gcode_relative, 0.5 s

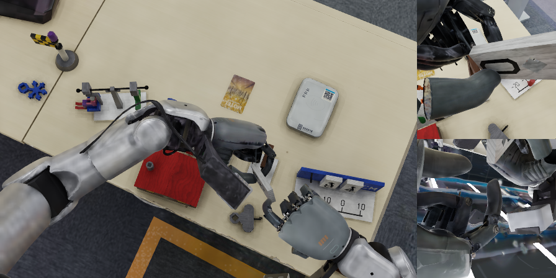R 330 -36 301, 53 51 -67, -34 86 38, 21, tips -44 150 33, -12 171 84, -19 121 31, -40 123 35, -59 115 34. L 372 15 237, -39 -54 -74, -79 61 -3, 8, tips 45 -121 79, 40 -140 115, 16 -111 61, -1 -116 67, -23 -112 66. Camera 140 -5 1228, 25 13 -96, 47 -88 0

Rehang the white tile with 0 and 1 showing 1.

T1 G91 G1 X-7.3 Y4.8 Z12.7 A-9.9 B-14.9 C7.6 S23.8
T2 G91 G1 X-2.4 Y-0.6 Z14.8 A4.4 B6.0 C-16.4 S0.0
